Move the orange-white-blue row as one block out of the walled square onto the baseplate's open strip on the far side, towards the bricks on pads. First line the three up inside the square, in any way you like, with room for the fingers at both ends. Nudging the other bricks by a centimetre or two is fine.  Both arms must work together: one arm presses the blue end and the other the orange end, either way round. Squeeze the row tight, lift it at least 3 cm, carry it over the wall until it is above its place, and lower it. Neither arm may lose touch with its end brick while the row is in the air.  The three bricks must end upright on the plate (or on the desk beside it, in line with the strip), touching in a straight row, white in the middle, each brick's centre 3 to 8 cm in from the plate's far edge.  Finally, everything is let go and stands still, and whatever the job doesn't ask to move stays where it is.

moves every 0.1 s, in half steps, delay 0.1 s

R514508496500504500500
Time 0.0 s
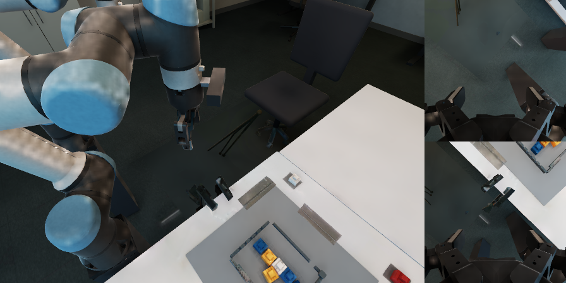C549 R487599337503600499487500401085 L414603441498600500484499401085

R552528483500512500500
R603560463502526501500
R649598436500538503500
R671632405502550504500
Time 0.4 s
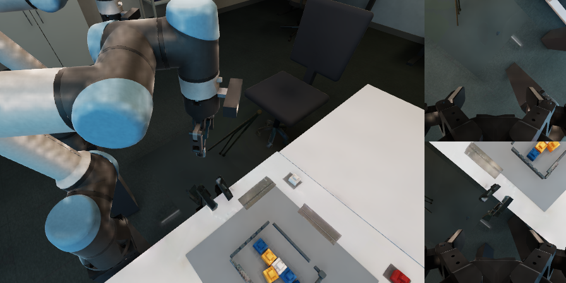C549 R499605333504600500477500403085 L414603441498600500484499401085

R674658376502556504500
R657676352502558504500
R629684339501556506500
R595680340502554504500
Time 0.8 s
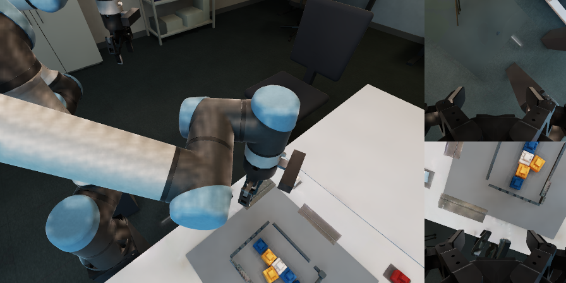C549 R533636307502600499442500419085 L414603441498600500484499401085

R562662355502548504500
R534632386500538503500
R514586429500524503500
R501542470500510503500
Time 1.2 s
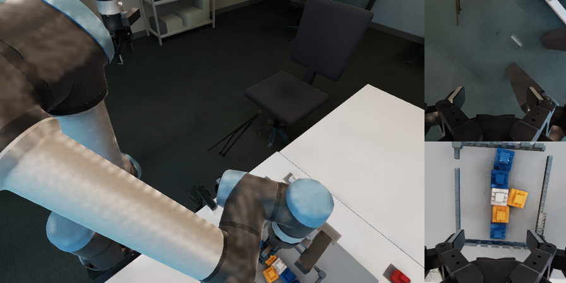C549 R543659286501600499425500434085 L414603441498600500484499401085

R495514493
R493506502
R496506502
R496506502
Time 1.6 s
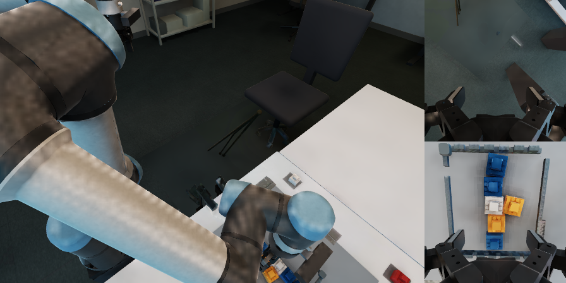C549 R543662283500600499423500436085 L414603441498600500484499401085

R496504502
R496502502
hold
hold
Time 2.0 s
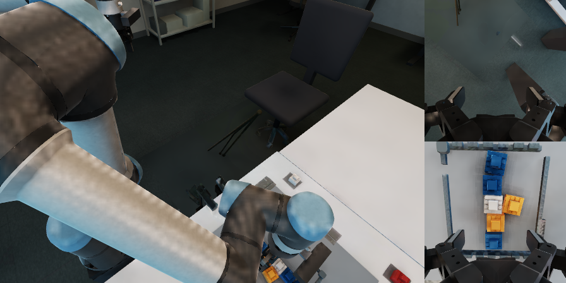C549 R542662283500600500423499436085 L414603441498600500484499401085

hold
R500504500501500498460
R501510498501500498460
R501512498500500500460
R501514498500500500460
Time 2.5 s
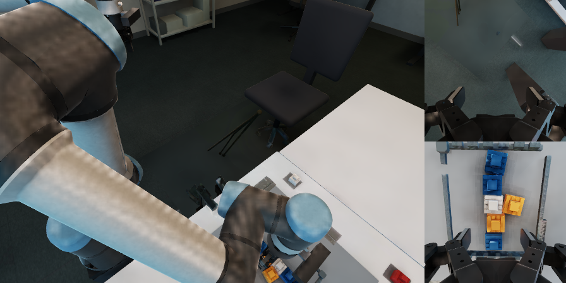C549 R542663283500600500423500436062 L414603441498600500484499401085

R501514498500500500470
R501516498500500500483
R501516498
R501516498
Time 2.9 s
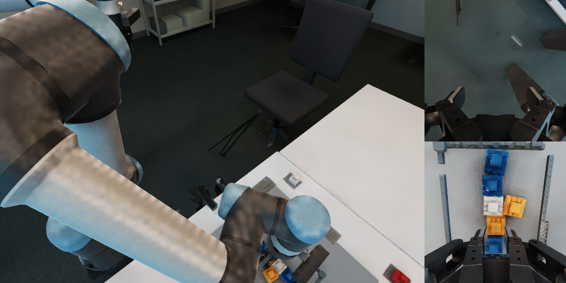C549 R543665283500600500423500436025 L414603441498600500484499401085

R500520500
R500524500
R498520499
R500514500
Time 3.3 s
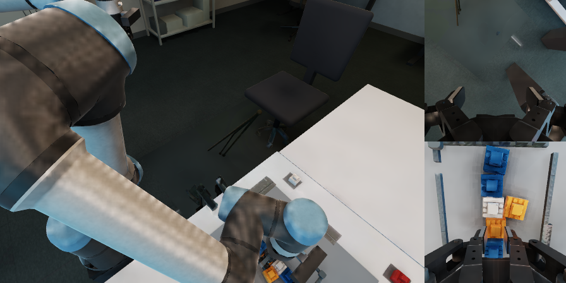C549 R543669283500600500423500436025 L414603441498600500484499401085

R500508500
R500506500
R498502499500500500480
R500500500500500500480
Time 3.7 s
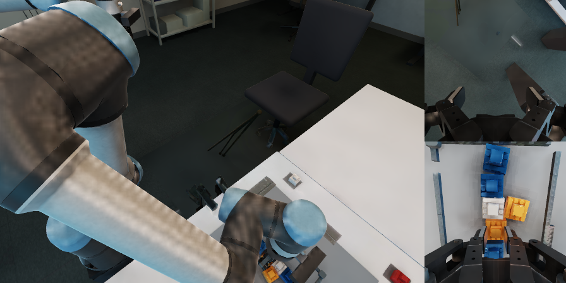C549 R543670283500600500423500436024 L414603441498600500484499401085

R503496503500500500482
R508494506500502500490
R515494513500502500490
R523496516500502500490
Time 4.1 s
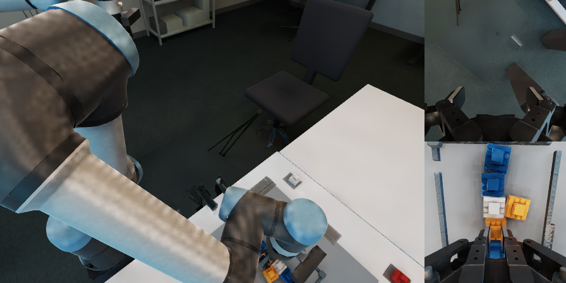C549 R543669284500600500422500437015 L414603441498600500484499401085

R526498519
R526500519
R523500519
R523498519
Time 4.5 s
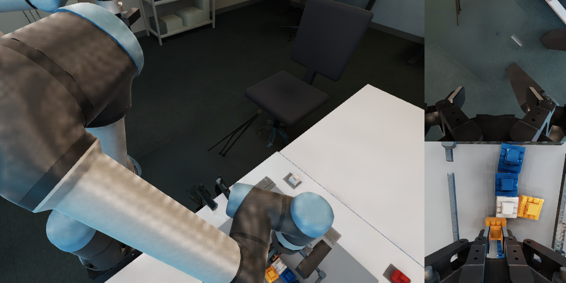C549 R547669287500600500422500437015 L414603441498600500484499401085

R518498512
R517498511
R515500510
R517498514
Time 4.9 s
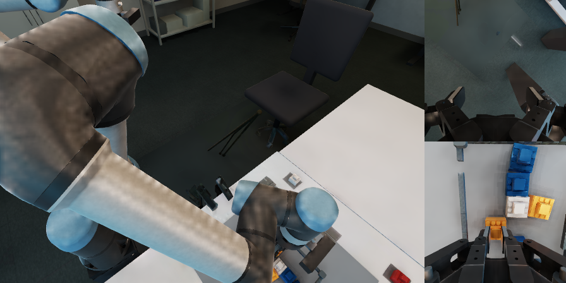C549 R550669290500600500422500437015 L414603441498600500484499401085

R512500507
R512500507
R511502506
R514502509
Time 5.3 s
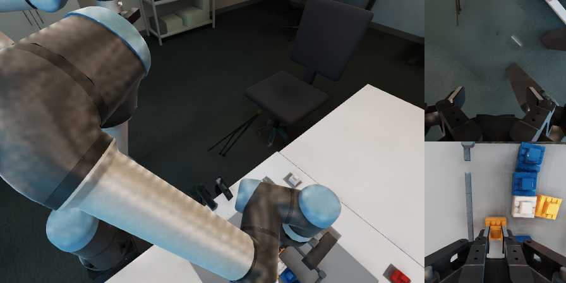C549 R552669291500600500422500437015 L414603441498600500484499401085

R509502505
R506502502
R503502500
hold
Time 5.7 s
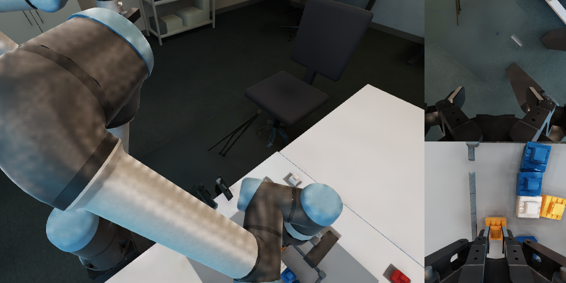C549 R553670292500600500422500437015 L414603441498600500484499401085

hold
R502500501500502500514
R502500501500502500510
R502482501500502500510
R503464500
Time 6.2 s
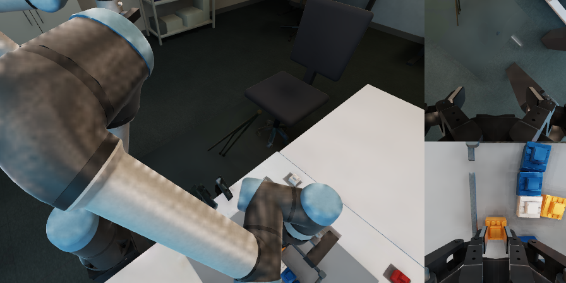C549 R553670292500600500422500438024 L414603441498600500484499401085

R503466500
R503482500
R500496500
R500496500
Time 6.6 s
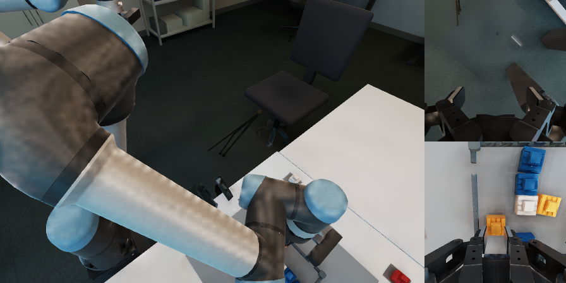C549 R553665292500600500421500438025 L414603441498600500484499401085

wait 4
R493498468
R475500410500504500500
R467500385500506500500
R477502424
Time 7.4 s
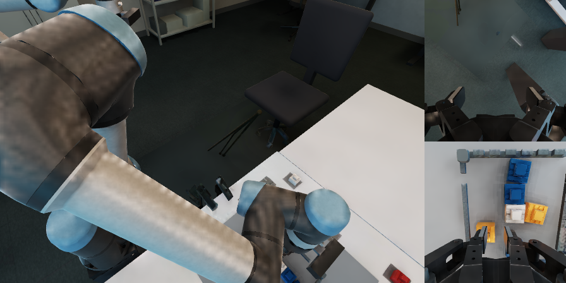C549 R551665283500600500421500439025 L414603441498600500484499401085

R491500477
hold
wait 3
R498510499
R500516500
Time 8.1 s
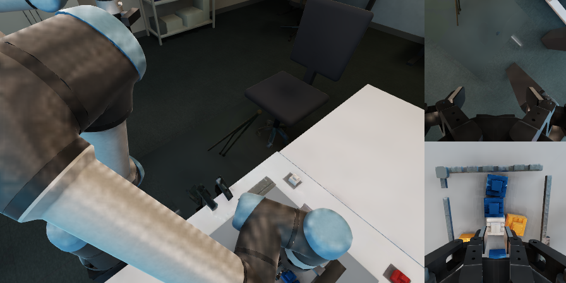C549 R549665277500600500420500440025 L414603441498600500484499401085

R500524500
R500524500
R497522500
R497516500
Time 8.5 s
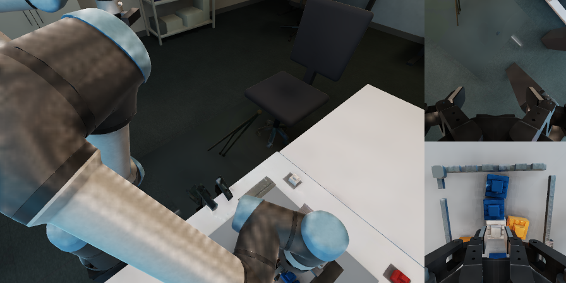C549 R549668277500600500420500440025 L414603441498600500484499401085

R497510500
R500508500
R500504500502500501480
R500504500500500500480
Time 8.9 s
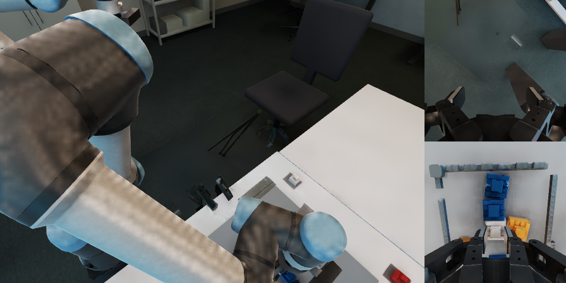C549 R549669277500600500420500440024 L414603441498600500484499401085

R503498503500498500482
R508496506500498500490
R513496513502498501490
R519498515500500500490
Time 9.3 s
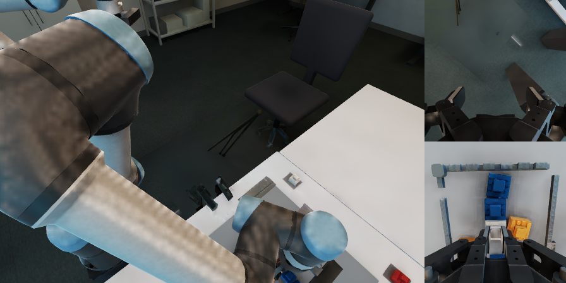C549 R550669278500600500420500439015 L414603441498600500484499401085

R522500518
R522500518
R522500518502498501490
R522502518
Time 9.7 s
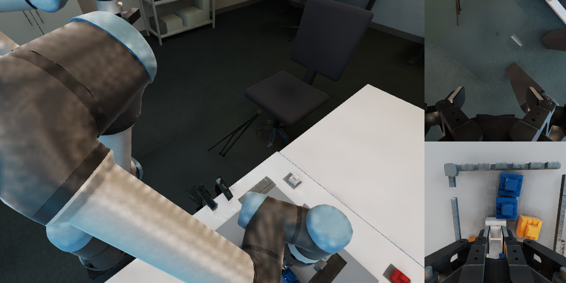C549 R553669281500600500420500439015 L414603441498600500484499401085

R517502511
R514502511
R514500511
R515500513500498500490
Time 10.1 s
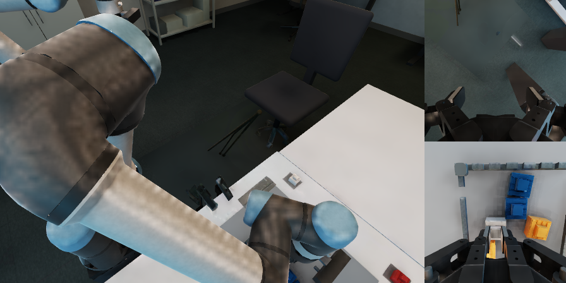C549 R556669283500600500421500439015 L414603441498600500484499401085

R514502511
R512504510
R511506509
R509506505
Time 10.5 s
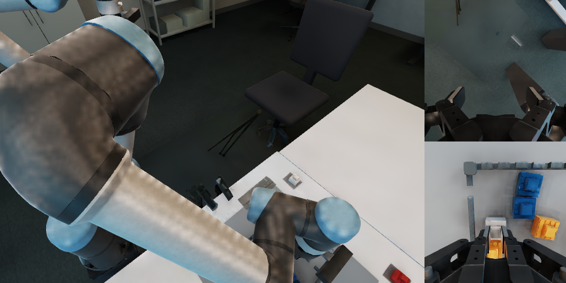C549 R558669284500600500421500438015 L414603441498600500484499401085

R504506501
R504504501
hold
R502502501500500500514
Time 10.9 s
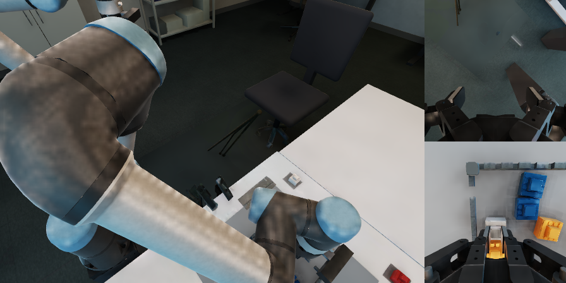C549 R559669285500600500421500438015 L414603441498600500484499401085

R500502500500500500510
R500484500500500500510
R499466502
R500468500
